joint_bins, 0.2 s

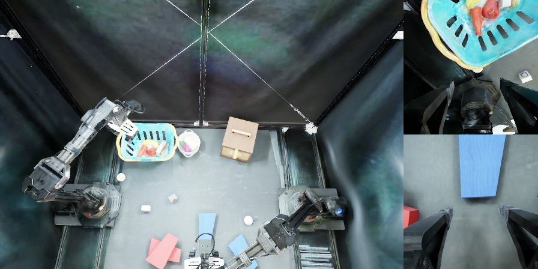R joints 34 45 -27 -28 92 129, -187 -19 44, 57 2 -82, 1 -100 -1, 62. L joints 59 -11 9 0 94 -2, 238 329 250, -4 1 -100, -50 -87 1, 62. Camera -222 7 1252, 43 -1 -90, 1 -100 2

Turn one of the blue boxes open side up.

128 131 128 127 126 130 255 128 128 128 128 128 128 255
